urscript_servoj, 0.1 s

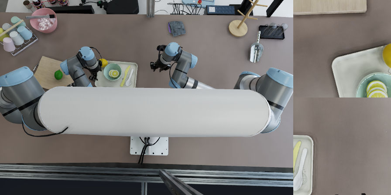R joints 34 -52 102 -88 117 72, 423 -47 174, 0 22 -98, -1 -98 -22, 40. L joints -43 -98 -123 -87 -120 -129, 381 355 177, -1 0 -100, 95 -32 -1, 67. Camera -163 19 1561, 27 0 -96, 1 -100 0
servoj([0.5900, -0.9081, 1.7775, -1.5279, 2.0478, 1.2506]) # right
rq_move(139) # right
servoj([-0.7505, -1.7084, -2.1400, -1.5205, -2.0862, -2.2586]) # left
rq_move(59) # left

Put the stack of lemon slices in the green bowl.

rq_move(138) # right
servoj([-0.7515, -1.6789, -2.1699, -1.5196, -2.0869, -2.2587]) # left
rq_move(61) # left
